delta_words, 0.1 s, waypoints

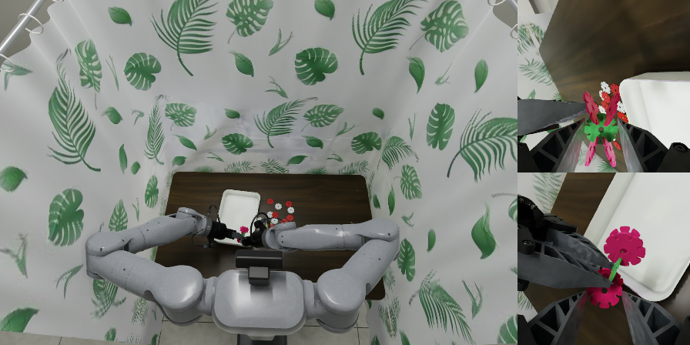R -76 1201 401, -64 74 19, 75 55 37, 31. L -91 1205 427, 81 58 -2, -53 75 39, 31. Camera 1320, -1 85 52, 100 1 0

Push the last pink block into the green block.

R up 1 away 1 tipaway 0 close 7 L right 1 near 1 tipaway 0 close 6
